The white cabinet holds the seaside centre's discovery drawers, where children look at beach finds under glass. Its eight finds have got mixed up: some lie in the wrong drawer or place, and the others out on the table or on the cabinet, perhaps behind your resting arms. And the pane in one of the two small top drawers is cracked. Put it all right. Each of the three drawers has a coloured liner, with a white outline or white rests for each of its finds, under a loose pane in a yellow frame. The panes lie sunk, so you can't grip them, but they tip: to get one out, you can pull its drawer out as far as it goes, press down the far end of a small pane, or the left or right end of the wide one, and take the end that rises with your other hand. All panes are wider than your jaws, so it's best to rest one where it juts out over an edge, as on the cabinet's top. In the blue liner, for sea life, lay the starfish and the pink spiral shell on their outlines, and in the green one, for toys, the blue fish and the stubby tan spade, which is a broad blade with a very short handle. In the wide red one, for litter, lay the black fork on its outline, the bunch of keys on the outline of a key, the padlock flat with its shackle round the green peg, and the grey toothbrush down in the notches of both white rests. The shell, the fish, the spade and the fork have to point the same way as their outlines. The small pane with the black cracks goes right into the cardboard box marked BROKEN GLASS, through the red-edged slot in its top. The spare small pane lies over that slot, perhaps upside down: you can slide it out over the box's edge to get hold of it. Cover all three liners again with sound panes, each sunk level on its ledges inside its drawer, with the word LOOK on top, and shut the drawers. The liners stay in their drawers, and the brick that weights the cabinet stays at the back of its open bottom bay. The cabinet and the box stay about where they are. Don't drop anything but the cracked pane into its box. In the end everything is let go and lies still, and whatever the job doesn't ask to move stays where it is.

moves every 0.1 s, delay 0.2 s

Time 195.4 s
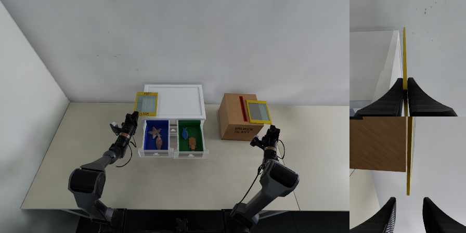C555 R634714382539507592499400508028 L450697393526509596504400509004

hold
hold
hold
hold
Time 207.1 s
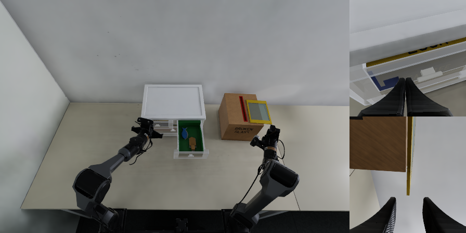C555 R634714382539507592499400508028 L471717385512559580598506480000

L494499507
L494499506
L494499506
L494499506500497499500
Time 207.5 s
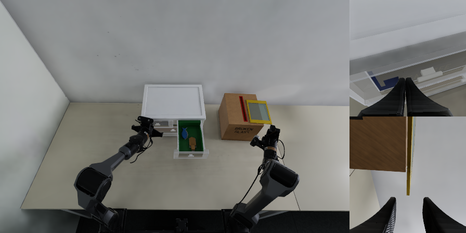C555 R634714382539507592499400508028 L471717386512559580598507480000

L495499506
L496499504
L498499502
hold
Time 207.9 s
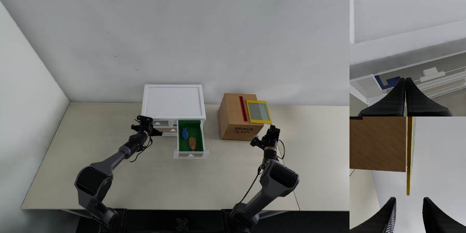C555 R634714382539507592499400508028 L470716388511559580598505482000

hold
hold
hold
R500501509500499500500
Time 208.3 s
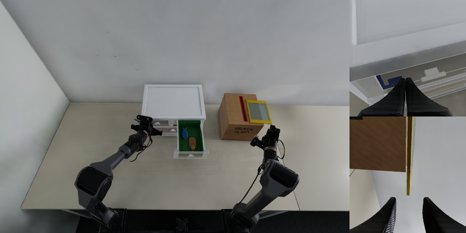C555 R634714382539507592499400508028 L470716388511559580598505482000

R500501518
R501502525
R503504527
R504506523
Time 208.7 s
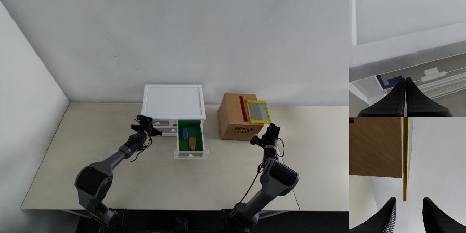C555 R634713387537505593498400506028 L470716388511559580598505482000

R504506519
R503506511
R502505505
R501505502
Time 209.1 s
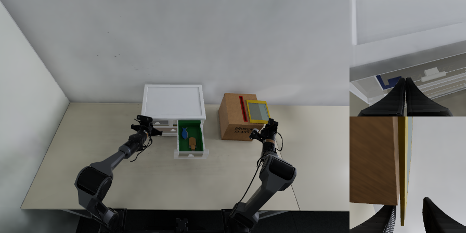C555 R635713394537505593498400506028 L470716388511559580598505482000

R500505501
R500504501
R501504500
R501503500
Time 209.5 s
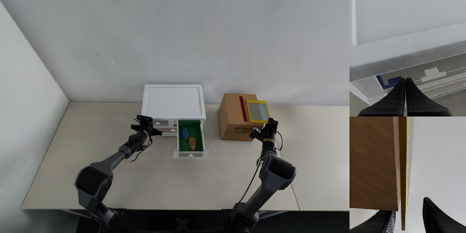C555 R635714394538506593498400507028 L470716388511559580598505482000

R501502500
hold
hold
hold
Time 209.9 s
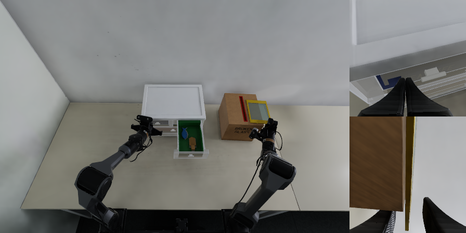C555 R635715394538507592498400508028 L470716388511559580598505482000

hold
R500500500500499500472 L501500487500500500514
R500500500500499500472 L502500474501501501505
R499500501501499500488 L486495456500499509508
R499505499 L470490445500498518507
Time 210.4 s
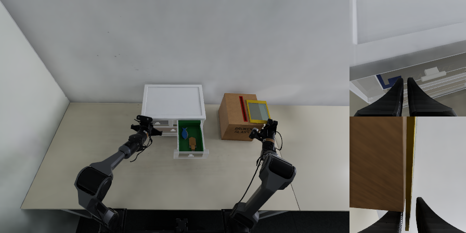C555 R635713395538505593499400505004 L470716386511559580598505483006

R498506499 L455486443495497522520
R499505499 L463492458493497515515
R499505499 L459493456487498514507
R499505499 L454491449482500509515
